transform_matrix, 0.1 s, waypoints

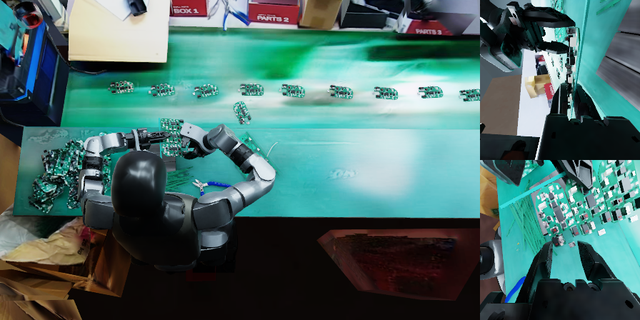R 242 -43 54, -2 66 -75, 93 -26 -26, 37. L 287 23 69, 27 -89 -37, -9 35 -93, 7. Camera -197 -206 1360, 30 0 -95, -1 -100 0
right matrix: 0.372 0.928 -0.023 0.242 0.700 -0.264 0.664 -0.043 0.610 -0.263 -0.748 0.054; gripper: 0.037
left matrix: -0.960 -0.090 0.266 0.287 -0.280 0.354 -0.892 0.023 -0.014 -0.931 -0.365 0.069; gripper: 0.007

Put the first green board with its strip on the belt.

right matrix: 0.425 0.872 -0.243 0.242 0.750 -0.188 0.634 -0.045 0.507 -0.452 -0.734 0.060; gripper: 0.000
left matrix: -0.960 -0.087 0.267 0.288 -0.280 0.354 -0.892 0.024 -0.016 -0.931 -0.364 0.069; gripper: 0.000
